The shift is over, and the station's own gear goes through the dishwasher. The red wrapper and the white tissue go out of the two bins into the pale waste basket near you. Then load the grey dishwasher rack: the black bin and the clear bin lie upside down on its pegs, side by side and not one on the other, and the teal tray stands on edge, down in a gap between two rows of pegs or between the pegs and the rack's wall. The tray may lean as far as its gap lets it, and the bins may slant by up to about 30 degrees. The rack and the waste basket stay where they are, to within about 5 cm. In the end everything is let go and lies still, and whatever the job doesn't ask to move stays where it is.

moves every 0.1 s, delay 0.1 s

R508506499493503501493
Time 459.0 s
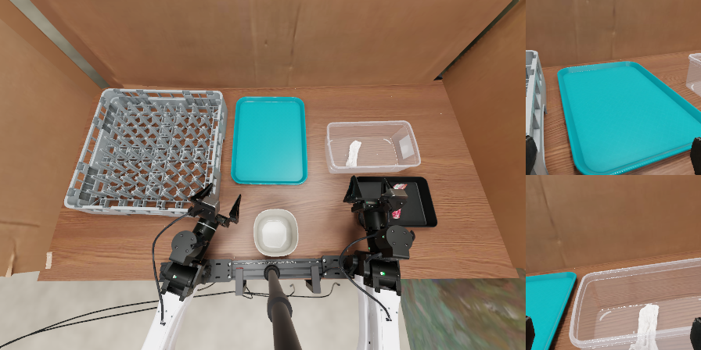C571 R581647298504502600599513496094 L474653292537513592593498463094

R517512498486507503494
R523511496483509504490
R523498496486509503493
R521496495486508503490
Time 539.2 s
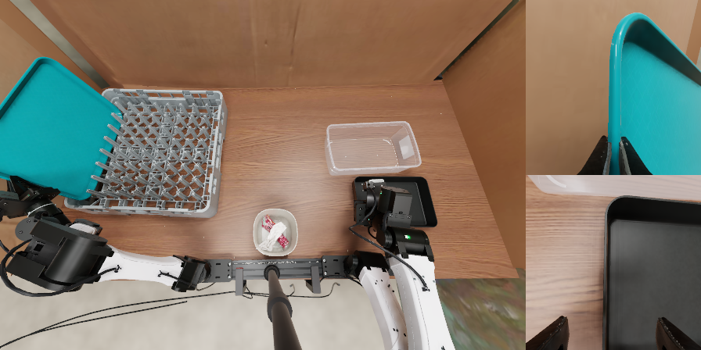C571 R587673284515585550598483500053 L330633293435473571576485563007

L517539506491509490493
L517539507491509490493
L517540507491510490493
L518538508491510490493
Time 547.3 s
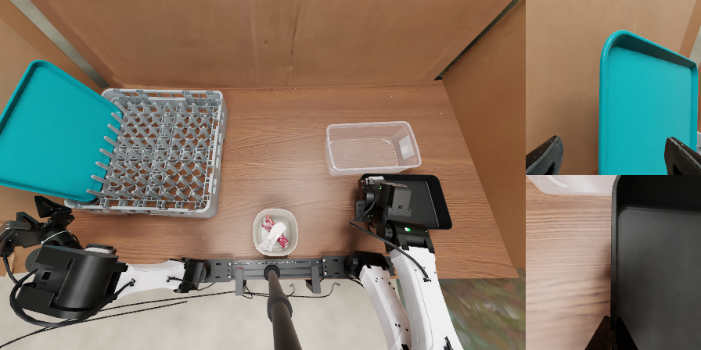C571 R586673285514587547599485499003 L344637276433483572574478564063

R504492504502501498498 L500497500
R503492504502500498498 L500497500
R503492504502500498498 L500497500
R503492504502500498498 L500498500
R503492505502500498498
R503492504502500498498
R503492504502500498498
R499471504503500498498
R495451503503500498498
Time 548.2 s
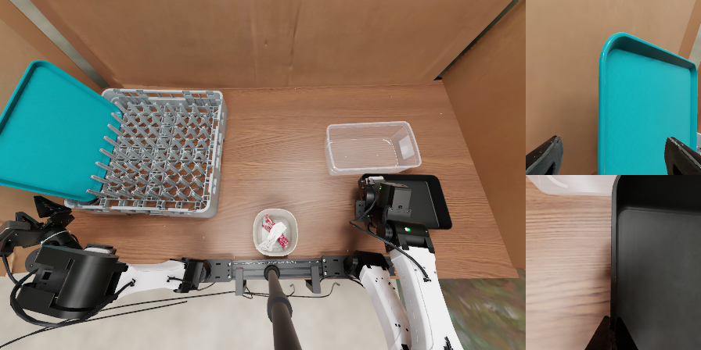C571 R586673284514588546599485499003 L344636276433483572574479564063

R485436512508501500498
R477434519511501502498
R469440520511503505498
R467444519511505507498
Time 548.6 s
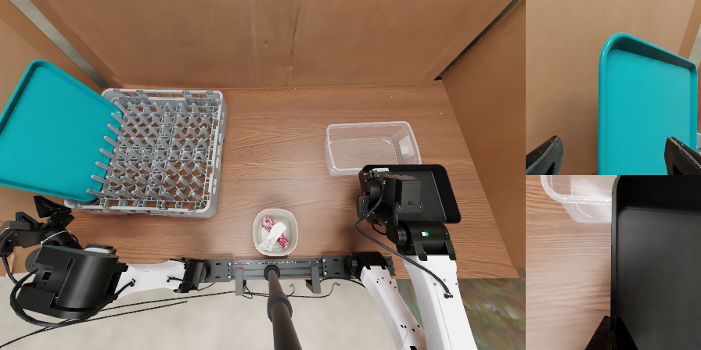C571 R579654287509585552599487503003 L344636276433483572574479564063

R464447517511506510498
R463447516511506512498
R460449514510506514498
R457450513509505516498
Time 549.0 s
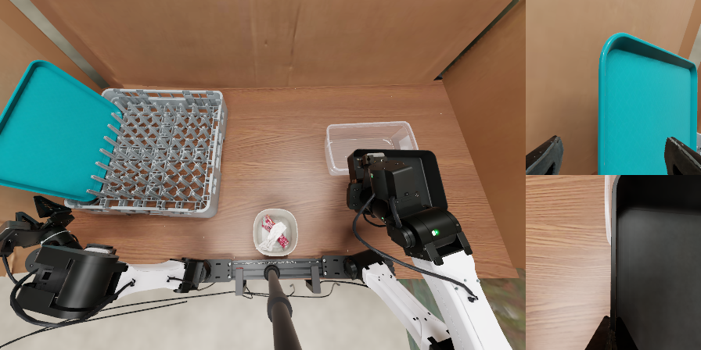C571 R565638292499581559600499504003 L344636276433483572574479564063

R454454512508504518498
R453456512507503519498
R450458511506502520498
R447458512505501522498
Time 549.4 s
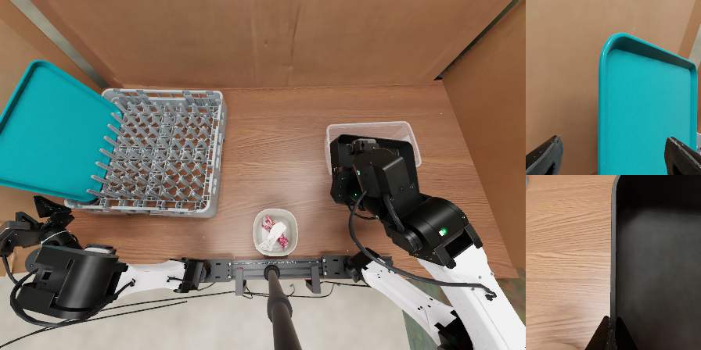C571 R548624295483575564598517505003 L344636276433483572574479564063

R451463510504501520498
R456468508503500519498
R459472506502500518498
R472479504502500513498
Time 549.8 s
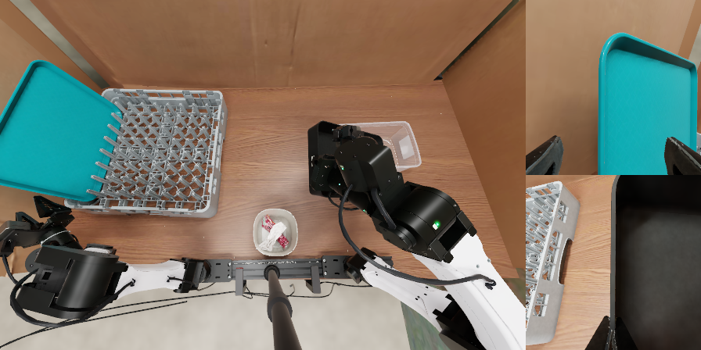C571 R532614299468568566593536507003 L344636276433483572574479564063

R471480503501499512498
R467477504501498513498
R458472506502497516498
R469479503502498512498
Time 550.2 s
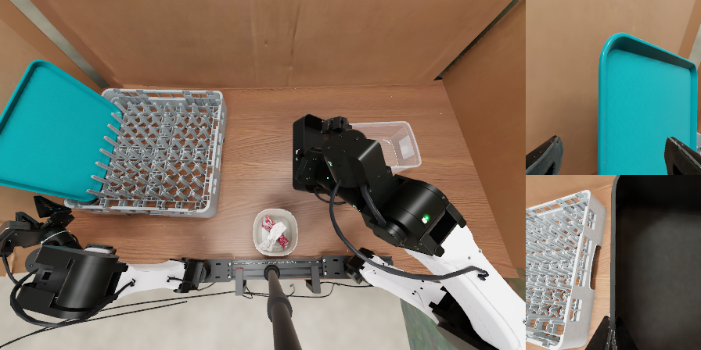C571 R522609300459563566588547509003 L344636276433483572574479564063

R469481501501498513498
R466478502501498514498
R458473504501497516498
R469480501500498512498
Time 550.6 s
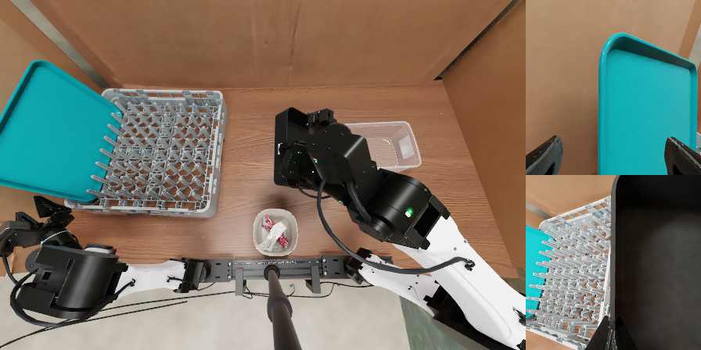C571 R511604302450557565581558511003 L344636276433483572574479564063

R469481501500498513498
R465478502500498514498
R457474503501497517498
R468481500500497512498
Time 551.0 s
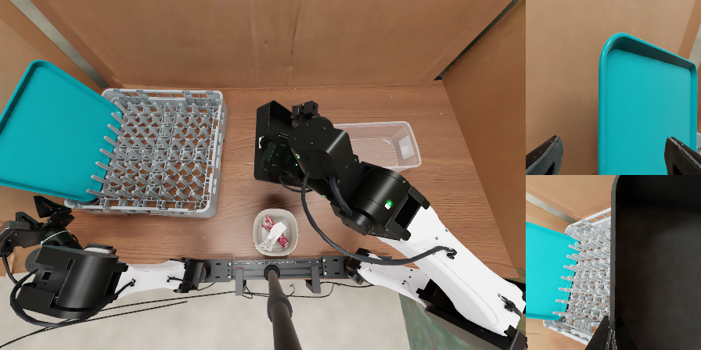C571 R501599304442550565572568512003 L344636276433483572574479564063

R469482499499498512498
R464479500500498514498
R456475500500498518498
R469482499499499513498
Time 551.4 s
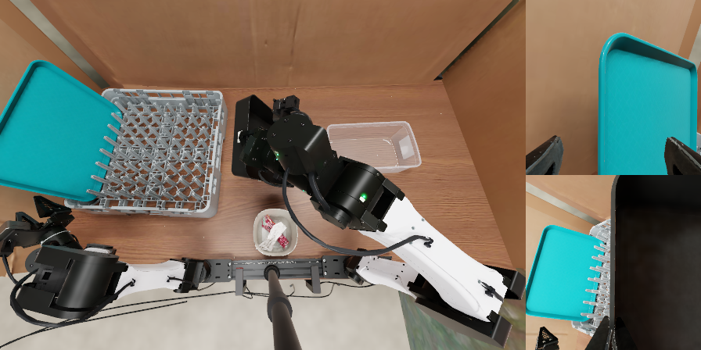C571 R490595305435543563563577513003 L344636276433483572574479564063

R470484499498499512498
R465480500499500515498
R456476500500499518498
R469483498499500512498
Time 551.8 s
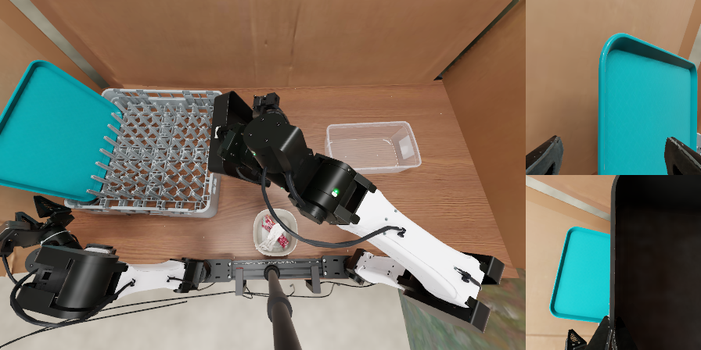C571 R478592306429535561552584512003 L344636276433483572574479564063

R470486499499500512498
R466482501499501515498
R458479501499500518498
R470485498498500513498
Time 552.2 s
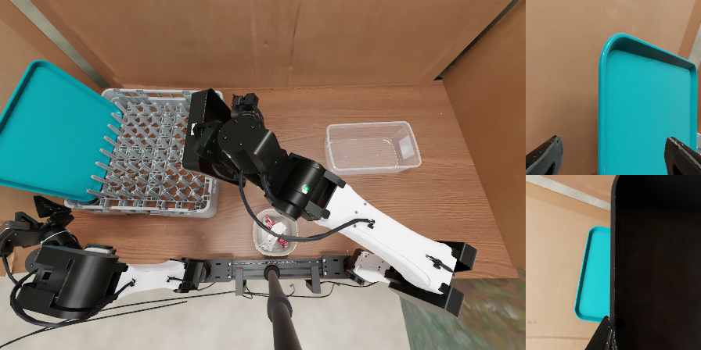C571 R467590307425527561541590511003 L344636276433483572574479564063

R470489498498500513498
R466485499499501515498
R458484499499500518498
R470489497498500513498
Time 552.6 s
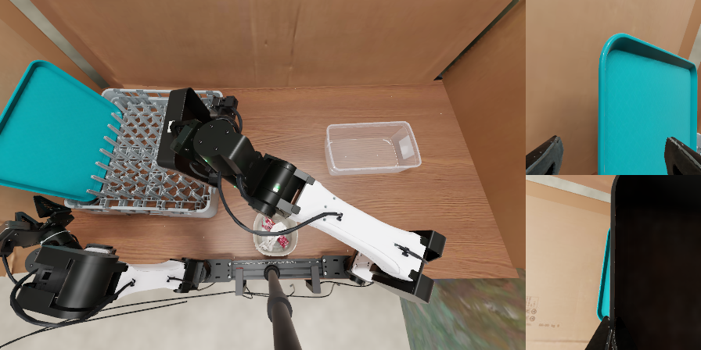C571 R456589307422518560529595510003 L344636276433483572574479564063

R470493497497500513498
R467490498498500516498
R459488497498499519498
R456497495497498518498
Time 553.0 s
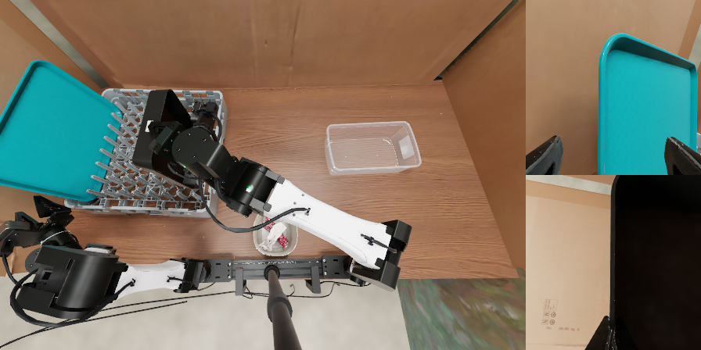C571 R444590308420508559516598508003 L344636276433483572574479564063

R456502495496497518498
R459502495496497518498
R461504494496497518498
R464504493497497519498
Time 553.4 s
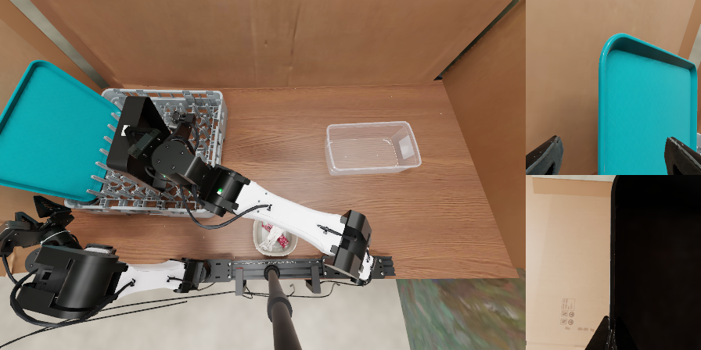C571 R430595308418497557499600505003 L344636276433483572574479564063

R467504492497496518498
R478500493498497513498
R482499493498497512498
R485493493499498513498
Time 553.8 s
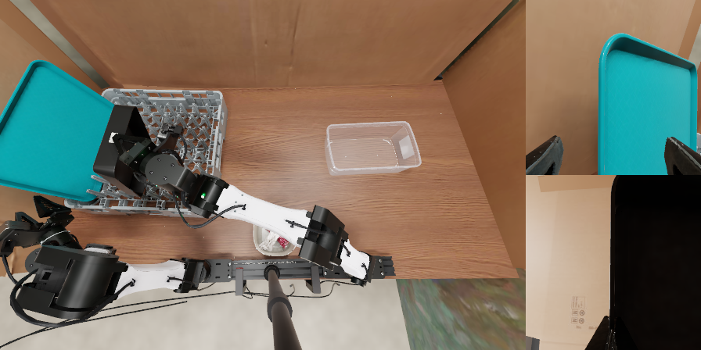C571 R420601307418487555486599502003 L344636276433483572574479564063

R485490492499497513498
R486494491499497511498
R488494491499497510498
R490493492499497509498
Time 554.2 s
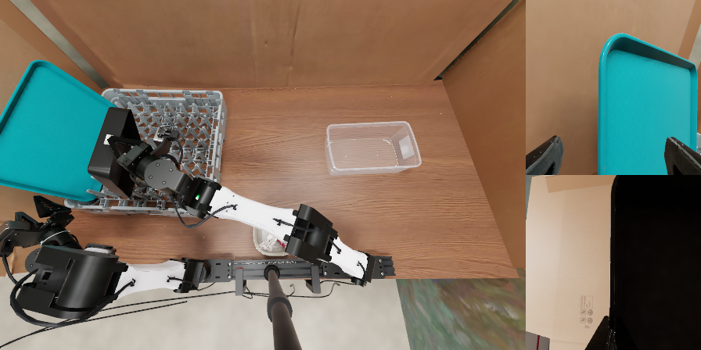C571 R416603307418481555478598502003 L344636276433483572574479564063

R491491492500498508498
R492489492500498509498
R492489491500498509498
R492490491500497508498
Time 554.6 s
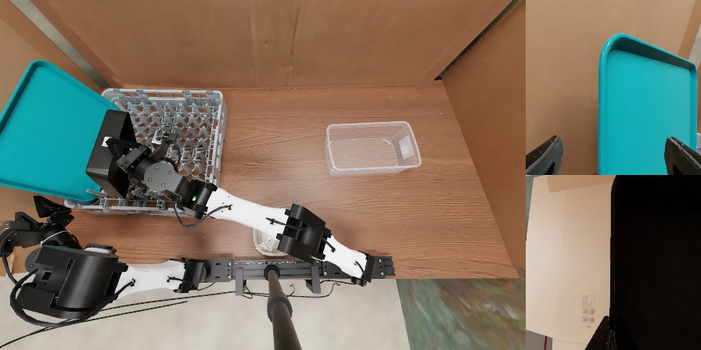C571 R413605307419478554474597501003 L344636276433483572574479564063

R494489492500497507498
R497488492500498506498
R498485492500498506498
R499484492500498506498
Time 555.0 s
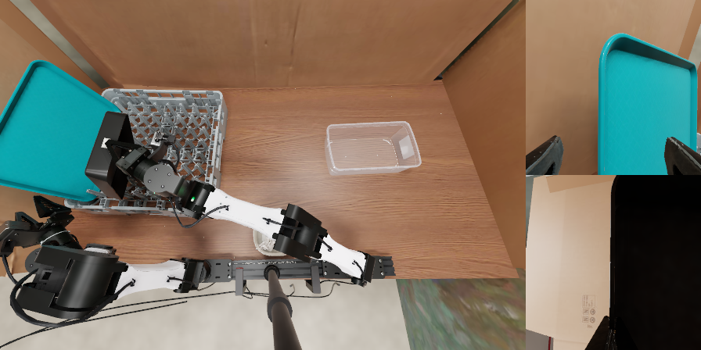C571 R412607307419477554473596500003 L344636276433483572574479564063

R499485492501498505498
R499485492501498505498
R498485492501498505498
R499485492501498505498
R499485492501498505498
R499485492501498505498
R499485492500498505498
R499485492500498505498
R499487493500498505498
R499488493501498504498
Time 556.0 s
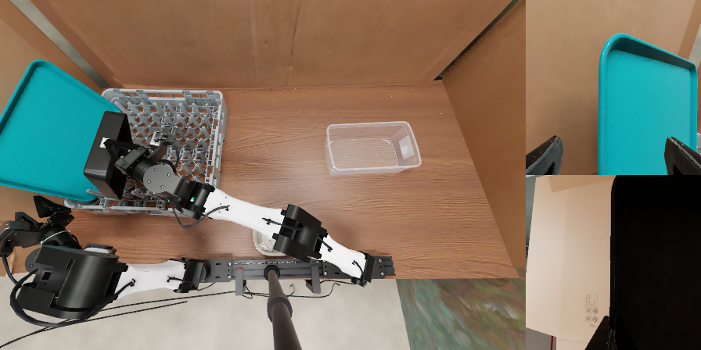C571 R412606307419476554471596500003 L344636276433483572574479564063

R499488494501499504498
R499489494501499504498
R499489494500499504498
R498490494500498503498
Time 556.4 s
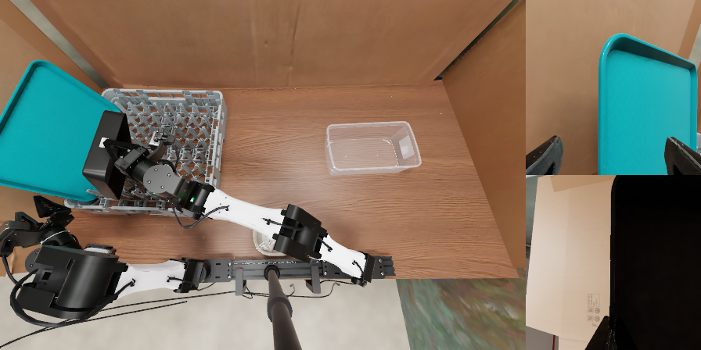C571 R412605307419475554471596500003 L344636276433483572574479564063

R499491494500498503498
R499491495500499503498
R499492495500499503498
R499492495500499503498
R498492494500499503498
R498492494500498503498
R498492495500499503498
R496505496500499501498
R493518497500499499498
R492529498500499497498
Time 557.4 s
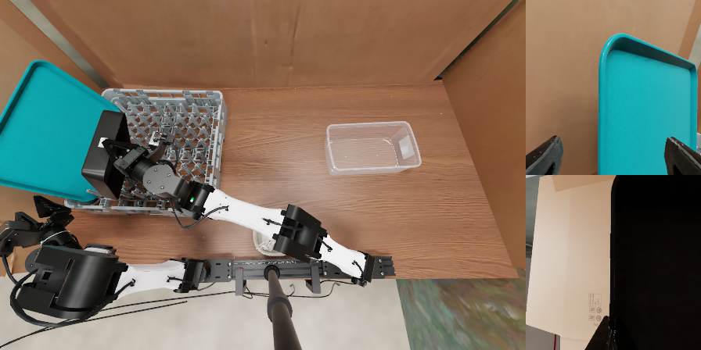C571 R412605307420474553470595500003 L344636276433483572574479564063

R492538498500499495498
R495539497500499496498
R497540497500499496498
R503537497500499498498
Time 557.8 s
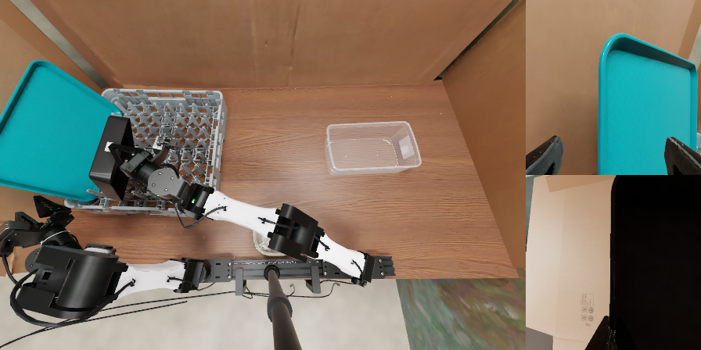C571 R411612307419475553470596500003 L344636276433483572574479564063

R509534497500499500498
R516532497500499499514
R521534498498499496507
R529535498498499491523
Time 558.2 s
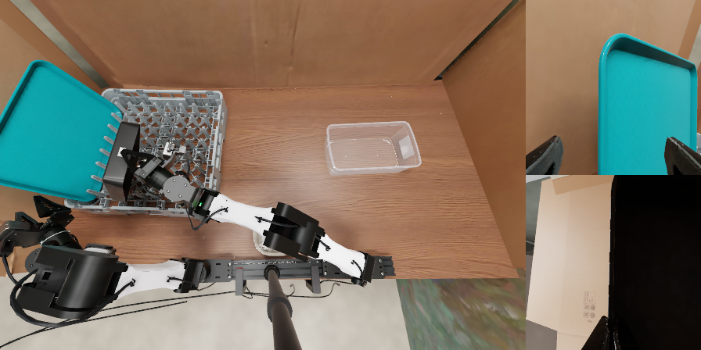C571 R415620306421471553467594502008 L344636276433483572574479564063

R536523497499498490517
R531495497501498495510
R532491499502499496518
R534504496502498495518
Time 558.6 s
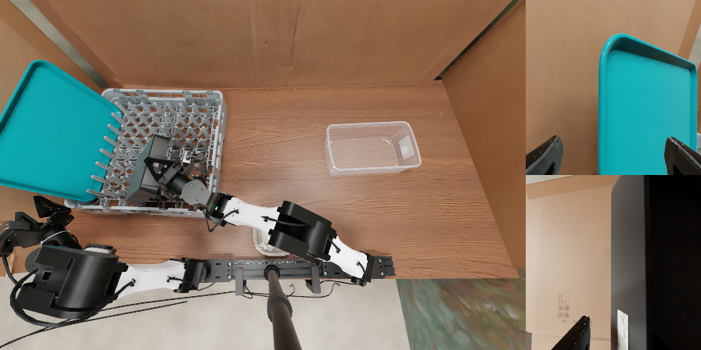C571 R423631305418482554477597498032 L344636276433483572574479564063

R529509497502499494509
R528515500502499491512
R529517500502499490512
R525513499503499492506
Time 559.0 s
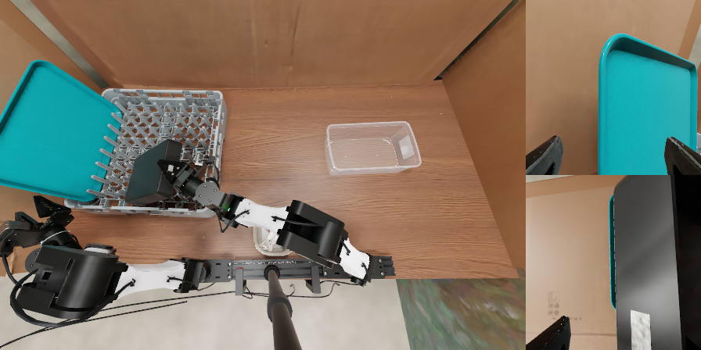C571 R431638304416489553484599497054 L344636276433483572574479564063

R521519499503499489500
R519524499503500485500
R517518500503500486500
R515520501503500484500
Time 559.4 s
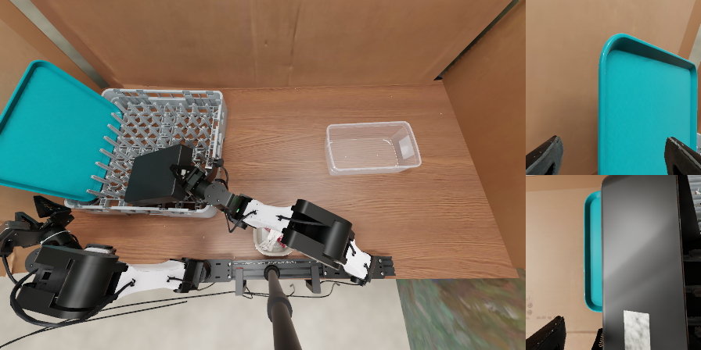C571 R436647304415500552497600496057 L344636276433483572574479564063

R514523501502499481500
R513524500502499478500
R513521500502499477500
R516511500503499478500
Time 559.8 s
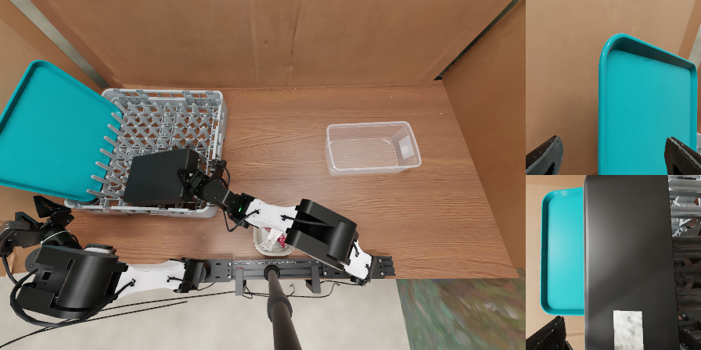C571 R439659304417521552521598495057 L344636276433483572574479564063

R517498501504499481500
R527487502504499487500
R536479503504499492500
R536479503504500495500
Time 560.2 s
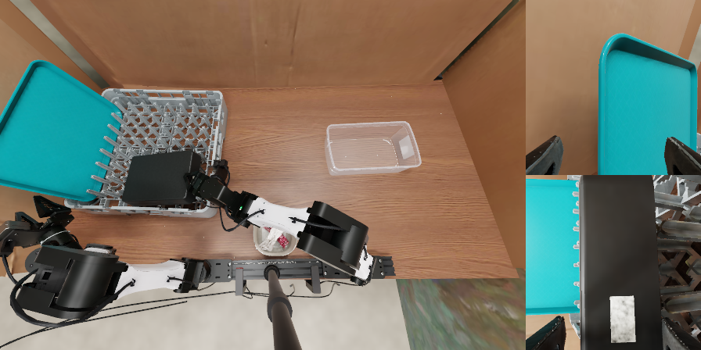C571 R444661303422537551540591495057 L344636276433483572574479564063

R536470500503499496500
R537469496501499495500
R538461496500498496500
R536452496
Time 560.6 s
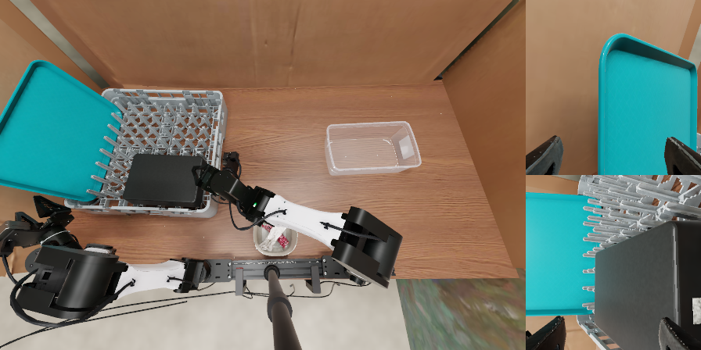C571 R454648304424538553542591497057 L344636276433483572574479564063

R525469496
R512487496
R505504497500498498500
R504509498499499497500
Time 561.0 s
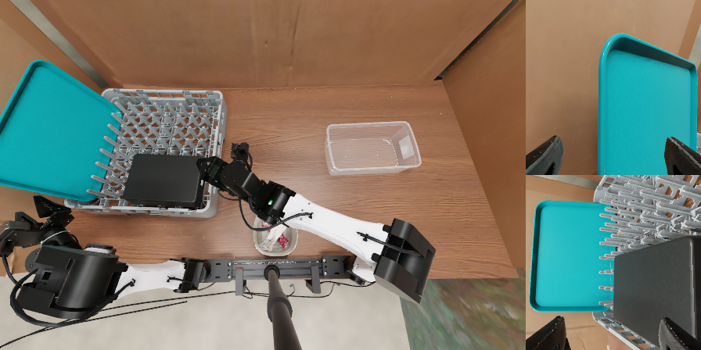C571 R461636304423536553541591498057 L344636276433483572574479564063

R504508498499499497500
R504508499499499497500
R504508498499499497500
R504508499499499497500
R504508499499499497500
R504508499499499497500
R504508498499499497500
R504508499500499497500
R504506499
R504506499
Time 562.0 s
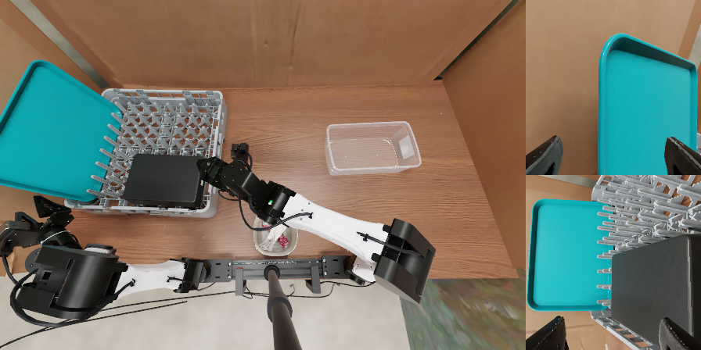C571 R461637304423537552542591498057 L344636276433483572574479564063

R504506499
R504506499
R504506499
R504506499
R504506499
R504506499
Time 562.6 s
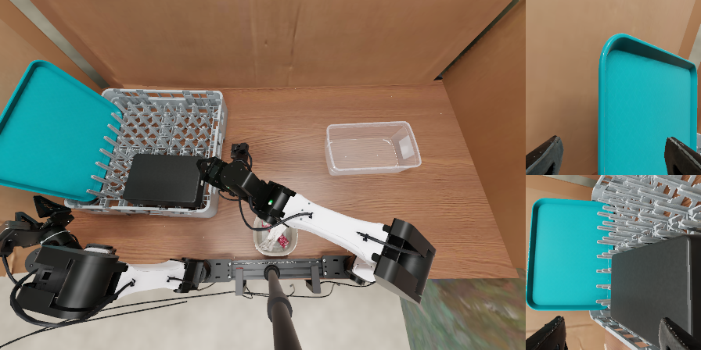C571 R461637304423537552542591499057 L344636276433483572574479564063

R503505499
R502502499
hold
hold
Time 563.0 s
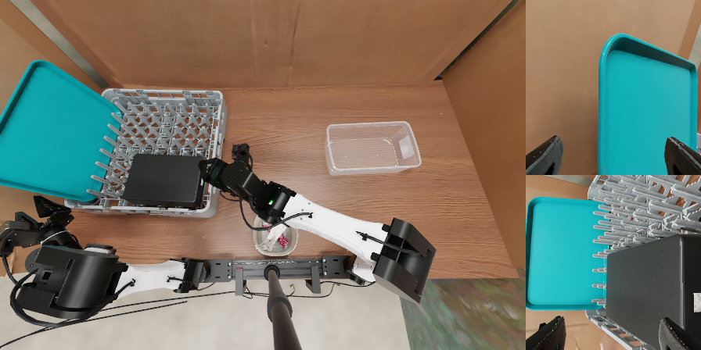C571 R462639304423538552544590498057 L344636276433483572574479564063

hold
R515499500500502497500 L514502506498501499500
R530499501500503494500 L527505512496503498500
R539496504501505493500 L539507516494504497500
R527493504502503496500 L532503513495503499500
R527496503502503495500 L533504513494502500500
